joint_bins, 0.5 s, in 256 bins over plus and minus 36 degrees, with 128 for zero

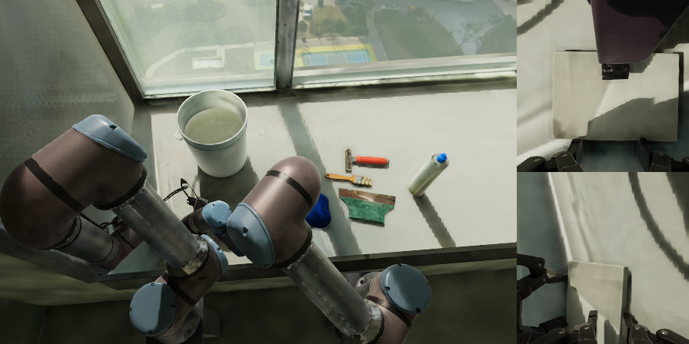R joints 138 -41 113 -196 -72 -114, 289 334 24, 12 60 -79, -17 -77 -61, 27. L joints -45 -112 -150 -8 90 -30, 315 426 11, 0 0 -100, -97 25 0, 61. Camera -93 43 1121, 48 -2 -88, -7 -100 -2

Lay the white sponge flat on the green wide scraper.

128 125 128 131 128 128 81 128 135 128 121 128 128 175
